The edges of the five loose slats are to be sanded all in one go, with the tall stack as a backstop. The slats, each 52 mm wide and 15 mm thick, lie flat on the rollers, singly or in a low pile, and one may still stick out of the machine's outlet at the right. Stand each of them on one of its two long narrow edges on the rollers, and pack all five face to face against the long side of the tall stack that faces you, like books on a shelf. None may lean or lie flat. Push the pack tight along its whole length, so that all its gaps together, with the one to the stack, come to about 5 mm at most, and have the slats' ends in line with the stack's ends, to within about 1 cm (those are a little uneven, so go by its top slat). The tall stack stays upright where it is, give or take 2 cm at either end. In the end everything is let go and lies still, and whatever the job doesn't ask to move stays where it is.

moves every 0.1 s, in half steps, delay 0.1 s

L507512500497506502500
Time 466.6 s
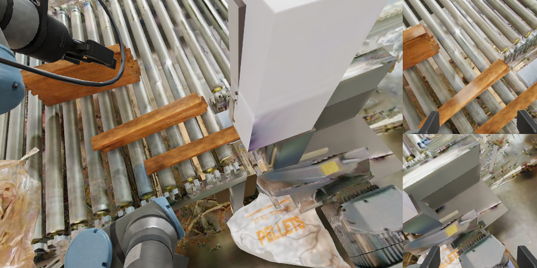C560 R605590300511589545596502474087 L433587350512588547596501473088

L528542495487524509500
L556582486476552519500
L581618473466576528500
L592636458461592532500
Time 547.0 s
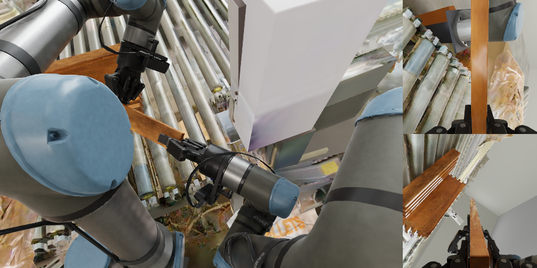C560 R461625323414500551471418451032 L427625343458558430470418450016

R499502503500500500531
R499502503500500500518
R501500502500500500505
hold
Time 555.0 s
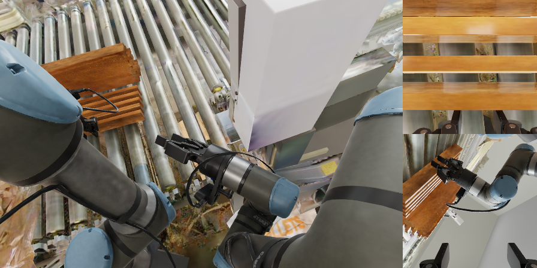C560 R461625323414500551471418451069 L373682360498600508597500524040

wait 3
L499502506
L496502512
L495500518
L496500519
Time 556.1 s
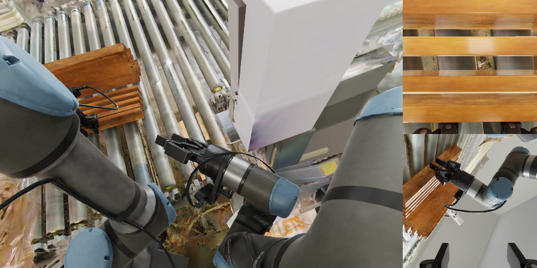C560 R461625323414500551471418451069 L372683365498600509597500524040

L495500518
L496500519
L494500519
L495500518
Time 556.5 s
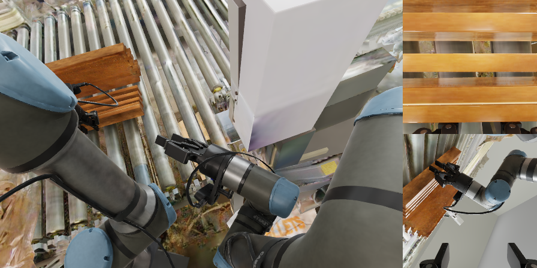C560 R461625323414500551471418451069 L371683368498600509597500524040

L495500518
L496500519
L495500521
L494500519
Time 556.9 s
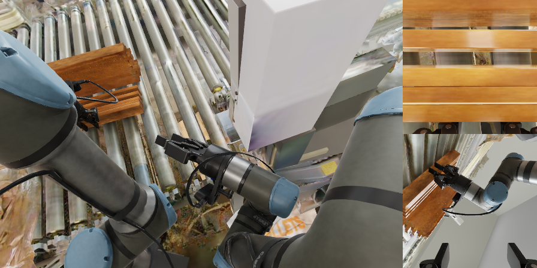C560 R461625323414500551471418451069 L370683371498600509597499524040

L495500518
L495500518
L495500521
L495500521501500502500
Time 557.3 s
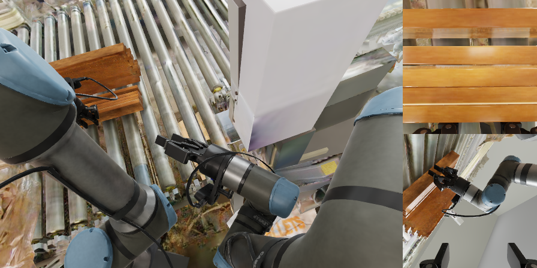C560 R461625323414500551471418451069 L369683375498600509597500524040

L495500521504500502500
L494500519
L494500519506500501500
L495500521
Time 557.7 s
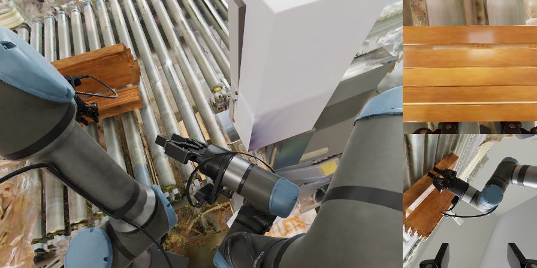C560 R461625323414500551471418451069 L368683378498599510597500524040

L495500521506500501500
L495500521506500501500
L495498521507500503500
L495500521
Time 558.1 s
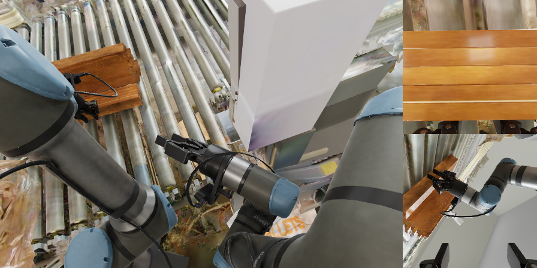C560 R461625323414500551471418451069 L368683381497599513597500524040

L495500521504500502500
L493500522506500501500
L495498521506500501500
L495498521506500501500
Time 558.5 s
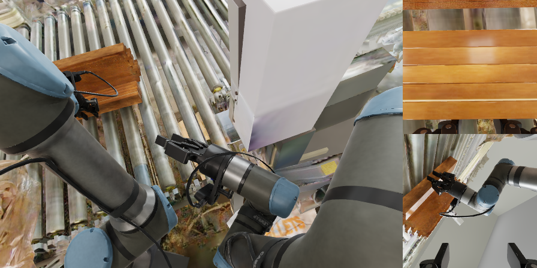C560 R461625323414500551471418451069 L367683385496599516597500524040

L495498513
L496500512
L496500512503500501500
L497500514
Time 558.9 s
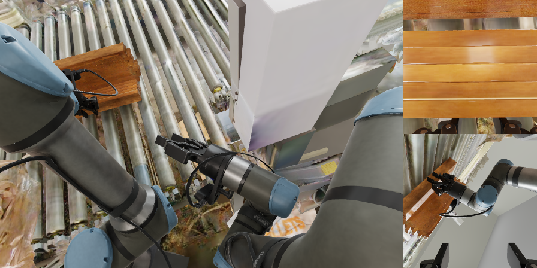C560 R461625323414500551471418451069 L366683387496598518597500524040

L497500514506498501500
L496500512
L496498512
L497500509
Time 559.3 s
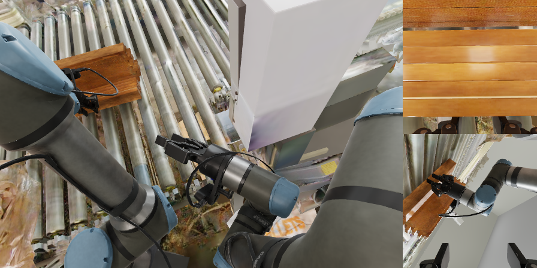C560 R461625323414500551471418451069 L366683389495598520597500524040

L497500509503500501500
L498500508
L498500508
L499500506
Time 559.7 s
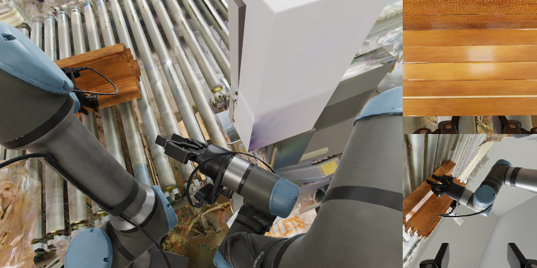C560 R461625323414500551471418451069 L365683391495598521597500524040

L499500506
L499500506
L499500506
L498500504
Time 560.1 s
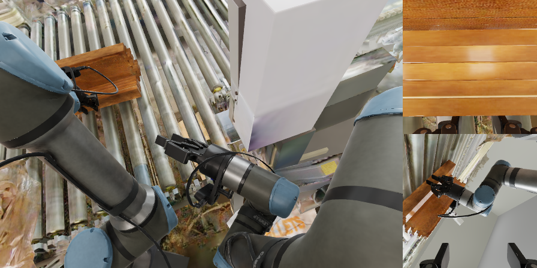C560 R461625323414500551471418451069 L365683392495598521597500524040

L498500504
L497500507
L497500507
L497500507
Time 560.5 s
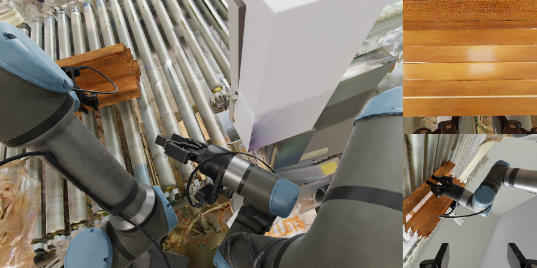C560 R461625323414500551471418451069 L365683393495598521597500524040

L499500506
L499500506
L501500504
hold
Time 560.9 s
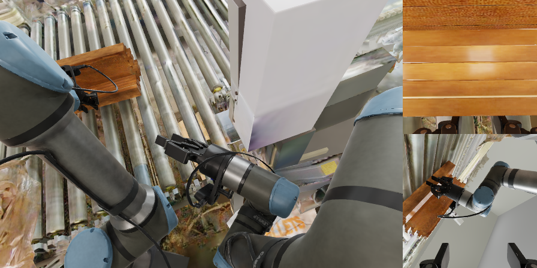C560 R461625323414500551471418451069 L365683393495598521597500524040

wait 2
L498500501
L498500504
L498500504
L497500507
L499500506
L499500506
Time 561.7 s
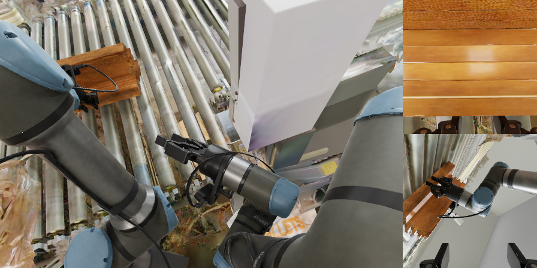C560 R461625323414500551471418451069 L364683394495598521597500524040

L499498506
L500500500
hold
hold
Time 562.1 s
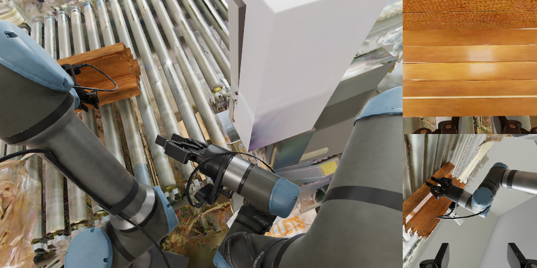C560 R461625323414500551471418451069 L364683395495598521597500524040

hold
hold
L502486489
L506474477
L505448479
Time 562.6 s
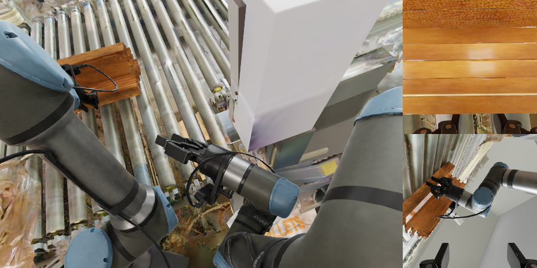C560 R461625323414500551471418451069 L364682394495598521597500524040

L503430491
L497406499
L492394498
L485386496500500500540
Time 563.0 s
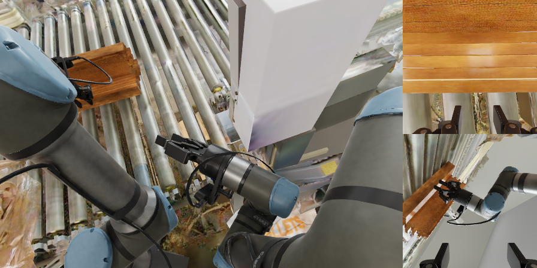C560 R461625323414500551471418451069 L365669392495598521597500524040

L479388495500500500540
L473388492500500500540
L470390492500500500534
L466390490500500500522
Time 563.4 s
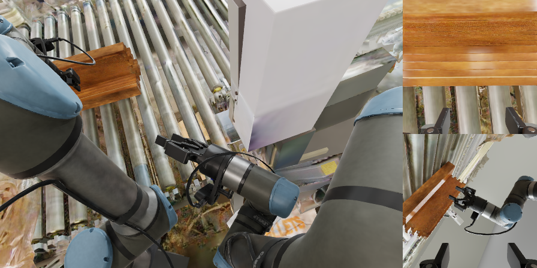C560 R461625323414500551471418451069 L361649391495598521597500525073

L465392488500502500509
L460392488
L459394487
L456394486
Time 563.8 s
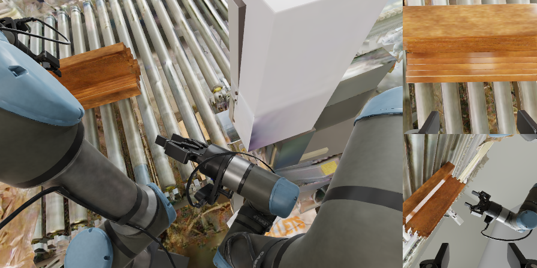C560 R461625323414500551471418451069 L355630389495598521597500524088

L457396484
L472432491
L488470496
hold
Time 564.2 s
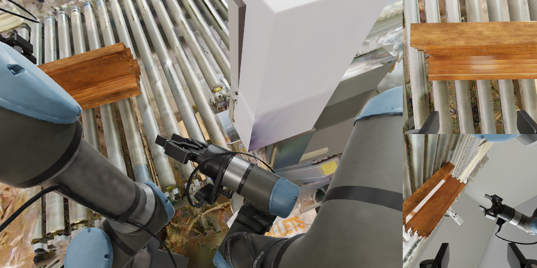C560 R461625323414500551471418451069 L348615386495598521597500524088

hold
hold
hold
hold
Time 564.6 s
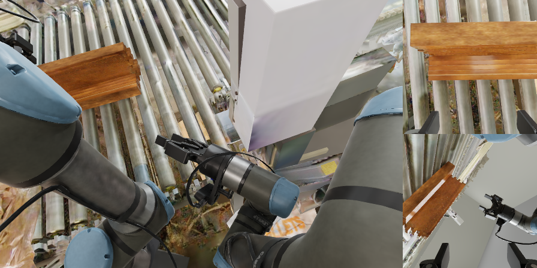C560 R461625323414500551471418451069 L348615386495598521597500524088

hold
hold
hold
hold
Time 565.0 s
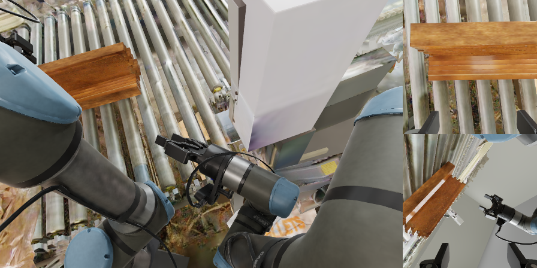C560 R461625323414500551471418451069 L348615386495598521597500524088

hold
hold
hold
hold
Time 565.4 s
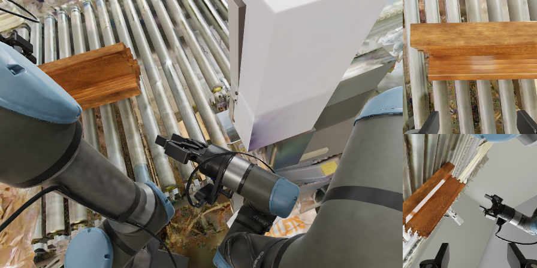C560 R461625323414500551471418451069 L348615386495598521597500524088

done
